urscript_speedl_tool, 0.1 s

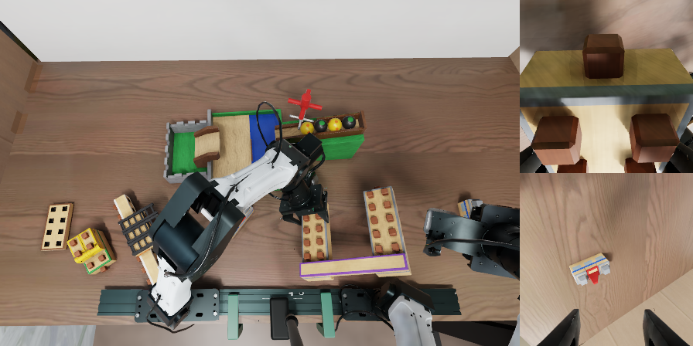R 365 510 88, 24 87 44, 11 -47 87, 38. L 124 724 138, 47 76 -46, 86 -50 5, 63. Camera 806, -2 94 34, 100 2 0

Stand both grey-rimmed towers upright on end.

speedl(in_tool([0.000, 0.000, 0.000, 0.00, 0.00, 0.00]), a=5) # right
rq_move(151) # right
speedl(in_tool([0.011, 0.034, -0.026, -0.30, -0.06, 0.72]), a=5) # left
rq_move(118) # left
